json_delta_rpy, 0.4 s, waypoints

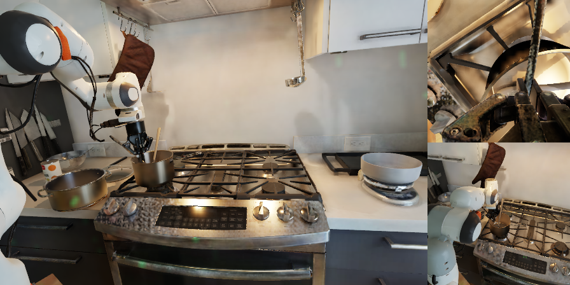R 515 252 140, 0 -2 -100, 100 -8 0, 10. Camera 4 -569 429, 75 61 -26, 62 -78 -8

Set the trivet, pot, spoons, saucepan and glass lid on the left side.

{"arm": {"position": {"x": -60.9, "y": 21.8, "z": 113.0}, "rotation": {"roll": -1.1, "pitch": 0.0, "yaw": 27.0}, "grip": 0.00}}
